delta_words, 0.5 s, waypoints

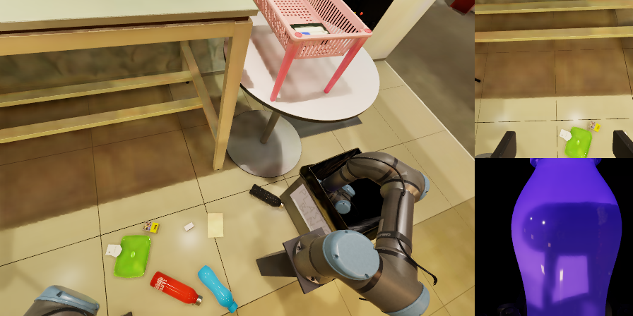R 669 1331 337, -44 86 -26, 74 51 44, 63. L -523 341 109, -17 88 45, 94 1 33, 88. Camera 1394, 13 87 47, 99 -15 0

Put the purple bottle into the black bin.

R left 2 down 4 near 2 tipaway 0 open 19
